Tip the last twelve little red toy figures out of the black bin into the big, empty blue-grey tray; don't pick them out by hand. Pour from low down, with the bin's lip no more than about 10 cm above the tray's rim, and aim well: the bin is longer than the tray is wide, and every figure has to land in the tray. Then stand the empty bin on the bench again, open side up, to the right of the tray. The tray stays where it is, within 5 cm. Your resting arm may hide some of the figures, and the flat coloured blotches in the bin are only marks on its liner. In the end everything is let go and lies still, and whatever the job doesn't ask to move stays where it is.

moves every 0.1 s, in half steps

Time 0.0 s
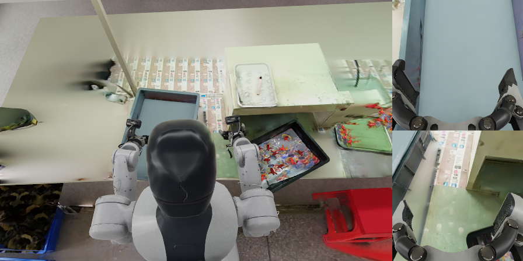C563 R541766391482555581598502520121e561763269 L426765386511560579599499487121e418759263

R506504485492498497473 L476500499
R513506472488494493473 L450500497
R526506452481490488460 L405502497
R535512436473488482471 L379502495
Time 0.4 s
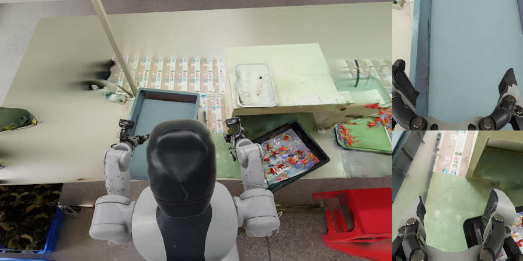C563 R544768384481566573597500525080e565762269 L414765385513560579599498486121e413758262

R540512433472488481460 L364502496
R539510434473488480468e577476500 L365500494
R539510432473490480480e611456498 L366500495
R543512430472488477494 L366500495
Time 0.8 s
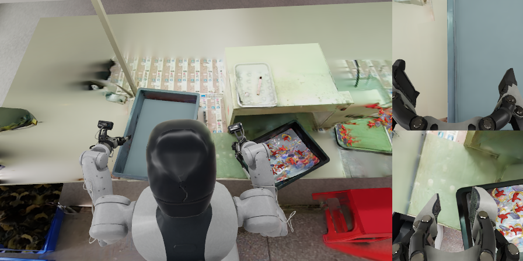C563 R549770371484580558595496532043e578758269 L392765384512560579599498486121e404756263

R544514428472488474500 L366498495
R548516426473488470500e656366512 L366498495
R542514437478488473500e610384513 L388498496
R534510451482490477500 L410498497
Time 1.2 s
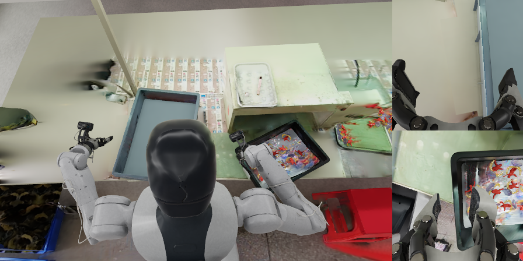C563 R557773356494591540590487541042e606735271 L366765383512560579599499486121e392751266

R521506468488494486500 L441498499
R512504477492496491500e533446510 L460498500
R507504488e524460508 L483498500
R505502496 L493498500
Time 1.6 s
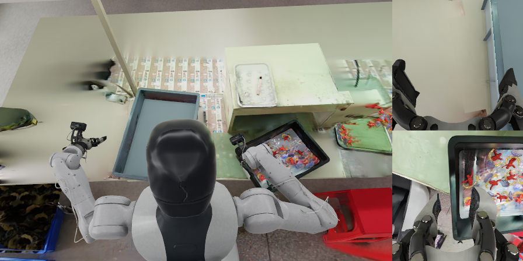C563 R560774352499593535589485544042e612727272 L359765383511560579599499487121e389749267

hold
hold
hold
R508524483497502498500
R515548466495502496500
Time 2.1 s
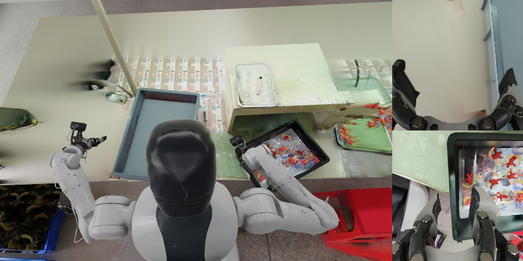C563 R560775352499594535589484544042e612727271 L359765383511560579599499487121e389749267

R511544468495502496500e518462483
R510546467494502495500e521454496
R520554467493500492500
R521568458490502493500
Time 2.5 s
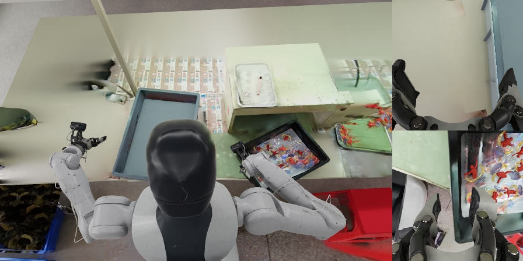C563 R563786345504595532589482543042e615720268 L359765383511560579599499487121e389749267

R514548471494502495500e510474503
R511550478492502497500e509480512
R521560486493500492500
R520568487495502494500
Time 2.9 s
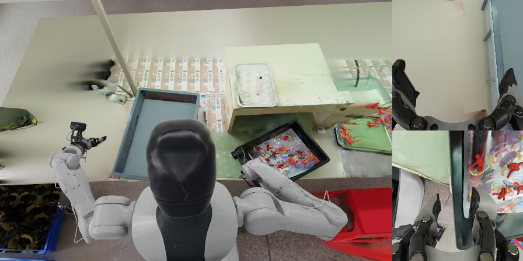C563 R566798341507596528588481543042e615719269 L359765383511560579599499487121e389749267

R510548490
R505540496496502499486
R507538500497502498486
R506536502497502498491e492516507
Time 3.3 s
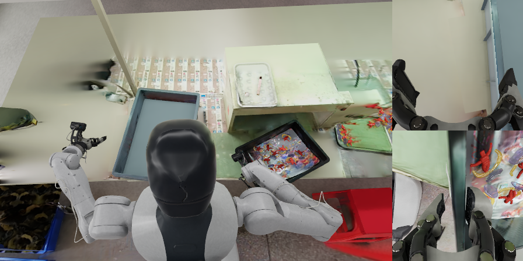C563 R568805340509596526588480542030e614723268 L359765383511560579599499487121e389749267

R503530502e497510508
R505522506
R505518504
R503516502
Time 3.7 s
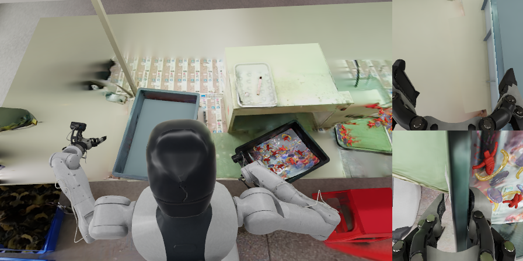C563 R569811340510596525588480542028e613725269 L359765383511560579599499487121e389749267

R502514504498500499500
R502514504
R503514502
R502512501
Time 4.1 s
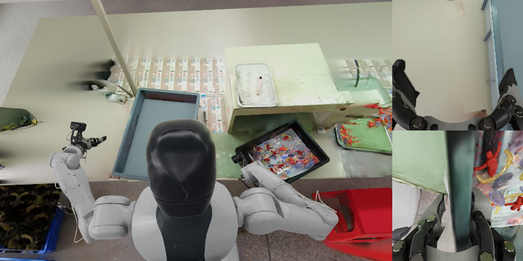C563 R569813340510596524588480543028e612726269 L359765383511560579599499487121e389749267

R500506503500500500471
R498500503500500500471
R498500503500500500483
R499500502500500500489
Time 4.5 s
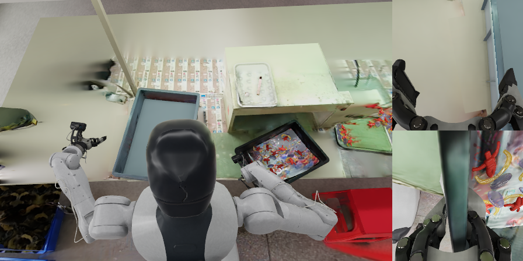C563 R570814340511596524588479542012e612727269 L359765383511560579599499487121e389749267

R499500502500500500489
R499500502500500500489
hold
hold
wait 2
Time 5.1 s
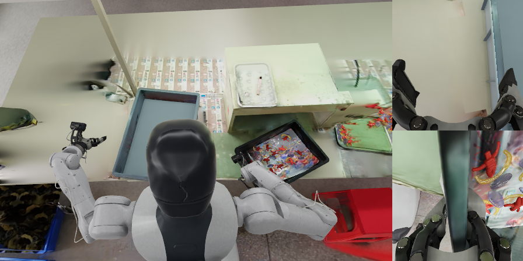C563 R569814340511596524588480542012e612727269 L359765383511560579599499487121e389749267

R496480505498502506490
R492460511494504511490
R489426524494506515490
R486404532493510520490
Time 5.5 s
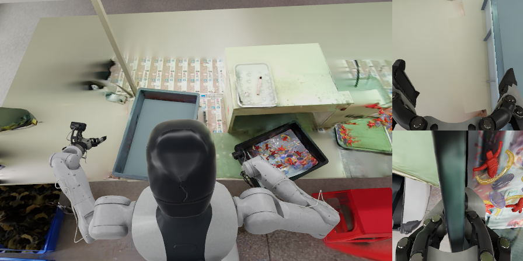C563 R566805341501598518591492540011e613724271 L359765383511560579599499487121e389749267

R484384548494514525490
R483376557493516530490e517464538
R483374567494520531490e514468545
R487376570494524528490
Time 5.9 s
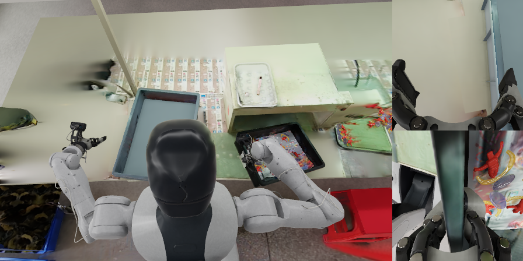C563 R561785349483598511594513530011e615720277 L359765383511560579599499487121e389749267

R479378569496526529490
R467378568498526533490e495496551
R456378559500524530490e503474552
R455376551500522523490
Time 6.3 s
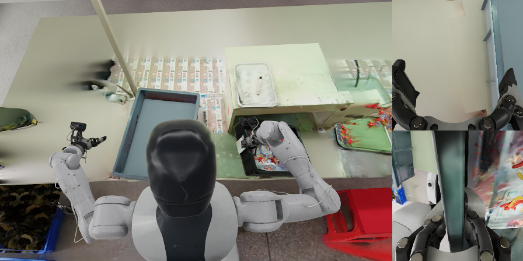C563 R554762360463592511593536511011e614719286 L359765383511560579599499487121e389749267

R446380539502518517490
R436380532504518515490
R426384522506514512490
R421386519506510509490
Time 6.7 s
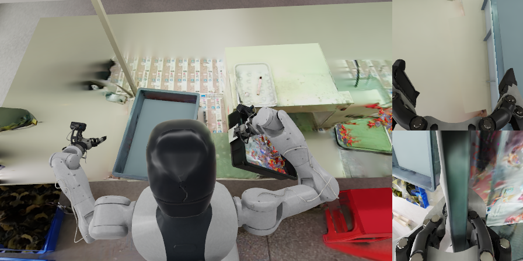C563 R541740366455588515589546498012e613714298 L359765383511560579599499487121e389749267

R409392512507506508490
R407398511508508506490
R440436507508502503490
R440434510504510501490e502324507
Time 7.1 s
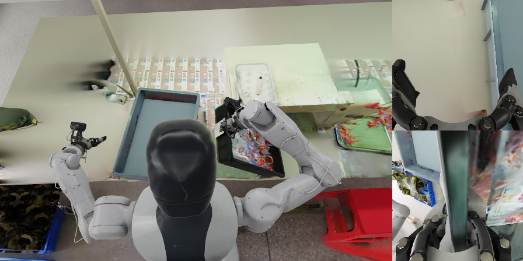C563 R523725366450585516586551498012e611697309 L359765383511560579599499487121e389749267

R420418513504514501490e478306513
R388408509504512501490e449308532
R370404510506510499490e424314541
R366412510508508496490e407340545
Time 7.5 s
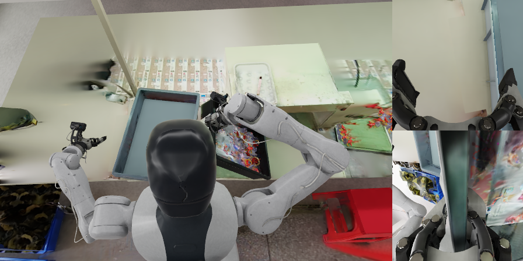C563 R503713365447583516584554494012e603672315 L359765383511560579599499487121e389749267

R367426508508502496490e398378546
R371448499507496498490
R374460495504494501490
R370464490503490502490
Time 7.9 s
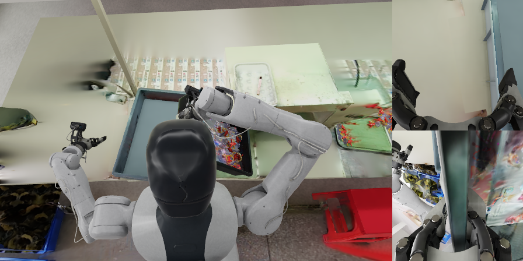C563 R477703365447583518584554497012e583656325 L359765383511560579599499487121e389749267

R370468490504490505490
R368472489502490507490e396462522
R367476488501490508490e391464516
R368478489502490507490
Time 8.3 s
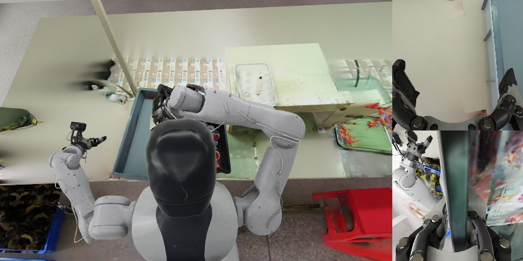C563 R454699363443581514582558502012e565650330 L359765383511560579599499487121e389749267

R370482490501488508490
R365484487500486510490
R365486484499486512490e384504501
R365488484498486513490e385510494
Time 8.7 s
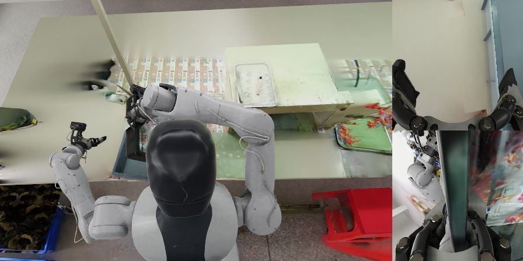C563 R424696360435576508576564510012e541651332 L359765383511560579599499487121e389749267

R366490485499486512490
R381494489498488509490
R392494487497488510490
R417496491497492508490
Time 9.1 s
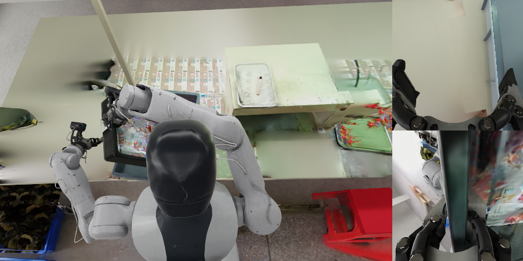C563 R402695358430572501571569516012e520656329 L359765383511560579599499487121e389749267

R436494495500494507490
R463494500
R476494502
R490494503
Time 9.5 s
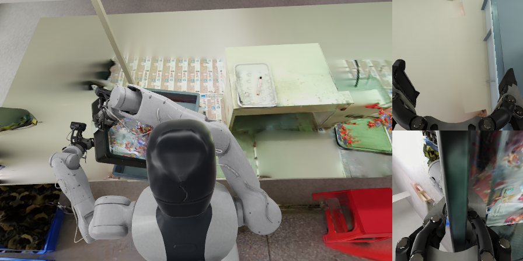C563 R395695357429570499569570518012e512660326 L359765383511560579599499487121e389749267

R498494503
R502492504
R501492506
R502494504
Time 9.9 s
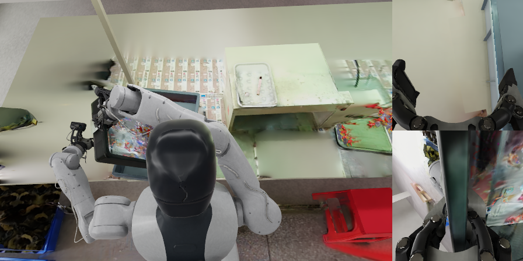C563 R394695357429570499569570518012e511660326 L359765383511560579599499487121e389749267

R500496503
hold
hold
hold
R506494509497498508490
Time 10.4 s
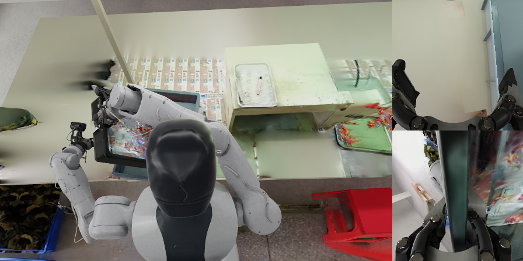C563 R394694357428569499568571518012e513660327 L359765383511560579599499487121e389749267

R513488520495498514490
R525482536492500524490
R533478547492500531490
R545474553490502537490
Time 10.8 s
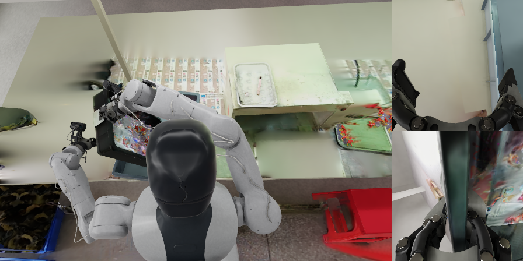C563 R399690364417555495554583515012e523663334 L359765383511560579599499487121e389749267

R551474558488504539490
R559474554487506540490e599558549
R561474548487510540490e598566543
R566476542488510543490
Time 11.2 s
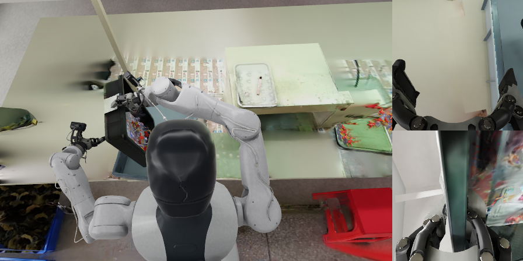C563 R410686375405530498529595506012e542673343 L359765383511560579599499487121e389749267

R569478534489508544490
R576484529490508543490
R580488523490508543490
R588492516490506543490
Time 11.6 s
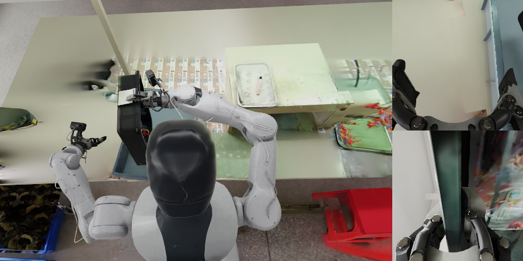C563 R426684382400500503500600500011e560686344 L359765383511560579599499487121e389749267

R594496511492504544490e582594487
R604502508493506542490e582600477
R614504505493506547490
R609506501494504541490
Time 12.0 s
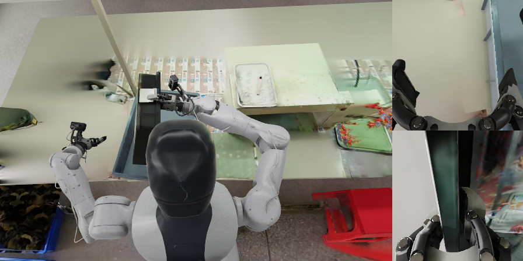C563 R447685385404472508471596497011e575703340 L359765383511560579599499487121e389749267

R600508500496504535490
R578506499497502528490
R559502494498500523490e528546473
R534496491499500514490e514534481
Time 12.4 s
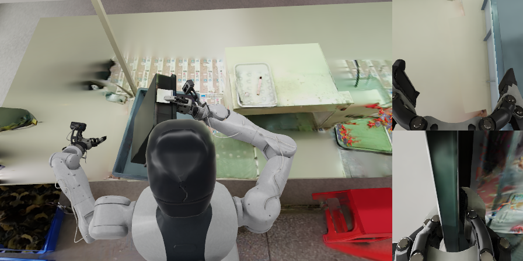C563 R461688386410457512457590496011e583712334 L359765383511560579599499487121e389749267

R520492490500500510490
R508486489501498508490
R501486488501496506490
R498484489
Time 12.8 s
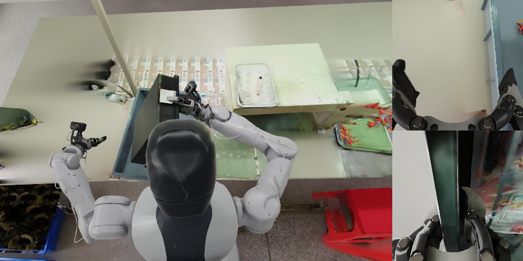C563 R464689386411456513455589496011e584714333 L359765383511560579599499487121e389749267

R497486490
R497484490
R497484490
R497488490
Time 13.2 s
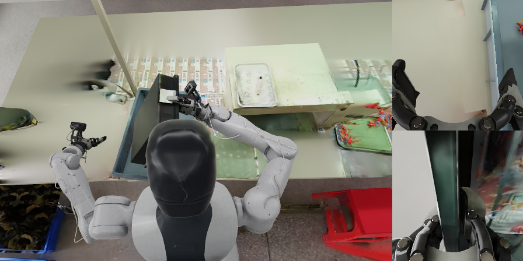C563 R464688386412455512454589495011e584714333 L359765383511560579599499487121e389749267

R498492493
R498494496
R500496497
hold
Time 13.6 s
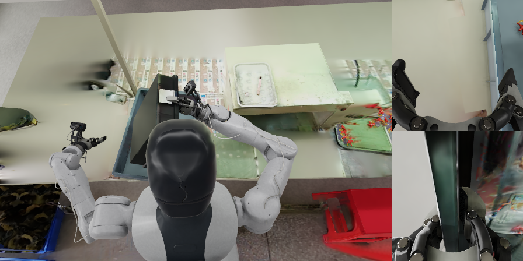C563 R463687385412454511453588495011e584713333 L359765383511560579599499487121e389749267

hold
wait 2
R510488490502502494490
R518476479502502487490
R533458460504502475490
